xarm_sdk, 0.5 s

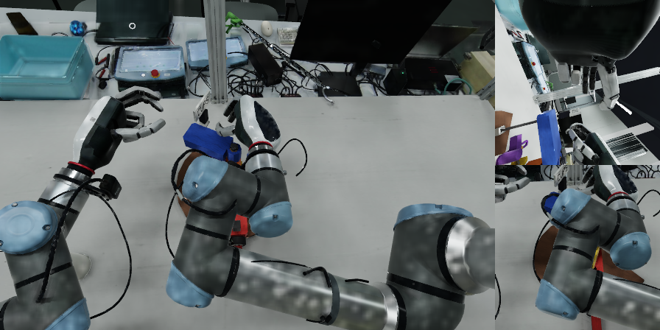R 665 -21 267, 43 82 -38, 89 -46 3, 29, tips -29 113 189, -30 157 191, -52 159 185, -19 106 114, -62 116 85. L 617 133 356, 19 -85 50, -98 -21 1, 59, tips -66 -93 182, -64 -170 185, -84 -159 173, -37 -102 119, -79 -117 77. Camera 186 -29 844, 50 -7 -86, -6 -100 5
right.set_servo_cartesian([665.3, -21.0, 266.7, 175.7, -67.5, 66.7])
right.set_gripper_position(236)
right.move_thumb(-29.5, 113.4, 189.1)
right.move_index(-30.2, 157.0, 190.5)
right.move_middle(-51.5, 159.3, 185.0)
right.move_ring(-18.6, 106.0, 114.0)
right.move_little(-62.2, 116.1, 84.8)
left.set_servo_cartesian([617.4, 133.3, 356.0, 1.3, -60.3, 100.8])
left.set_gripper_position(475)
left.move_thumb(-66.1, -93.2, 181.6)
left.move_index(-64.1, -170.5, 184.8)
left.move_middle(-83.7, -159.0, 172.9)
left.move_ring(-37.0, -101.9, 119.2)
left.move_little(-79.5, -117.0, 76.9)

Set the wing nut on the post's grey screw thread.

right.set_servo_cartesian([663.2, -25.3, 268.7, 175.6, -67.5, 66.8])
right.set_gripper_position(289)
right.move_thumb(-29.5, 113.9, 188.7)
right.move_index(-30.2, 156.3, 190.2)
right.move_middle(-51.5, 159.2, 184.9)
right.move_ring(-18.5, 106.1, 113.8)
left.set_servo_cartesian([617.4, 133.3, 356.1, 1.4, -60.3, 100.8])
left.set_gripper_position(489)
left.move_thumb(-66.1, -93.7, 181.4)
left.move_index(-64.2, -169.8, 184.6)
left.move_ring(-36.8, -102.0, 118.9)
